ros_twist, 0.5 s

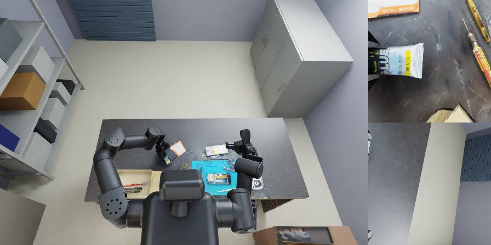R 464 -323 219, 79 23 -57, 29 -96 1, 107. L 442 117 39, -1 1 -100, -60 80 1, 35. Camera -127 -1 1329, 54 -1 -84, 0 -100 2

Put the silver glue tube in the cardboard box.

right_twist: {linear: {x: 0.000, y: 0.000, z: 0.000}, angular: {x: 0.00, y: 0.00, z: 0.00}}
right_gripper: {position: 0.107}
left_twist: {linear: {x: 0.001, y: 0.000, z: 0.064}, angular: {x: 0.00, y: 0.00, z: 0.00}}
left_gripper: {position: 0.000}
